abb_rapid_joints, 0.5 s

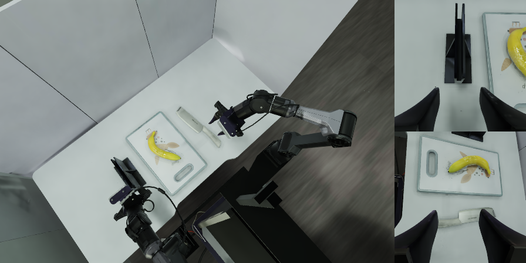R joints 28 72 -57 26 52 -81, 236 -101 253, 27 55 -79, 94 1 33, 49. L joints 5 60 -29 -7 30 12, 255 307 163, 56 0 -83, 0 -100 1, 50. Camera 75 134 1095, 22 -19 -96, -64 -77 0
T_ROB_R: MoveAbsJ [27.7,71.7,-57.0,26.1,52.2,-80.6], vmax, fine, tool0;
T_ROB_R: g_MoveTo 49.4;
T_ROB_L: MoveAbsJ [5.1,59.6,-29.4,-6.9,29.8,11.7], vmax, fine, tool0;
T_ROB_L: g_MoveTo 50.0;

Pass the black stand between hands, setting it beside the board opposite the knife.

Stop;
